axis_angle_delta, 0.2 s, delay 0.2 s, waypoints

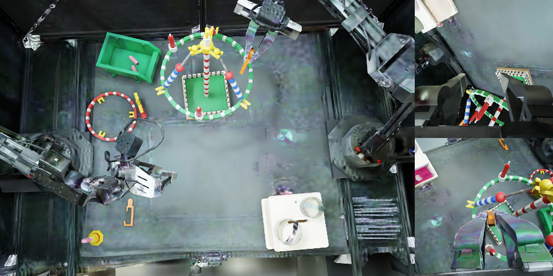R 189 -103 342, -61 38 -69, 44 89 10, 7. L -72 116 228, 27 -68 -69, 40 73 -56, 46. Camera -165 19 1052, 21 -1 -98, -4 -100 0

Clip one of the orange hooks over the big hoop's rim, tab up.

right position: 7.7 3.4 -5.4; rotation: -0.59 -0.42 -0.69 20.4; gripper: 0.0
left position: -3.0 4.3 -5.6; rotation: 0.75 0.65 0.14 22.1; gripper: 4.8
